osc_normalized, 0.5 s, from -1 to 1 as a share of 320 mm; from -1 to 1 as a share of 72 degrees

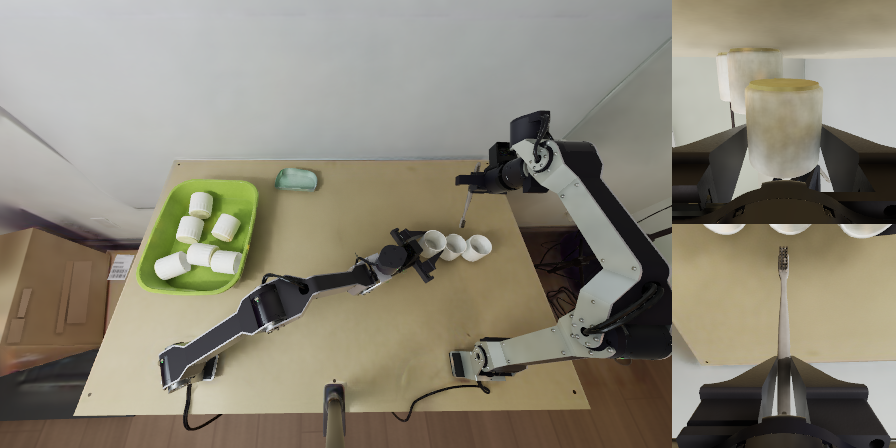R 404 -360 197, 42 -1 -91, 4 100 0, 12. L 303 -280 74, 47 -88 -10, 88 47 0, 61. Camera 40 3 702, 46 -1 -89, -1 -100 1

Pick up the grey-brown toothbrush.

[0.001, 0.001, 0.000, 0.002, 0.000, -0.002, 1.00, 0.003, -0.007, -0.060, -0.006, 0.002, 0.002, 0.54]
